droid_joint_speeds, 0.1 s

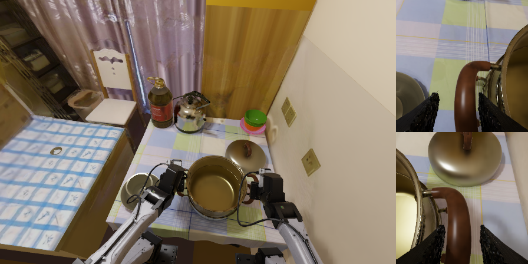R joints 8 52 40 -32 6 5, 282 -207 157, 72 0 -70, 0 -100 0, 41. L joints -22 53 42 -34 -17 -16, 278 171 167, 74 2 -67, 2 -100 -1, 46. Camera -99 53 870, 69 4 -72, 9 -100 3

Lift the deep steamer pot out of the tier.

[-0.01, 0.06, -0.01, 0.06, -0.02, -0.02, 0.56, 0.03, 0.07, -0.01, 0.06, 0.03, 0.01, 0.52]
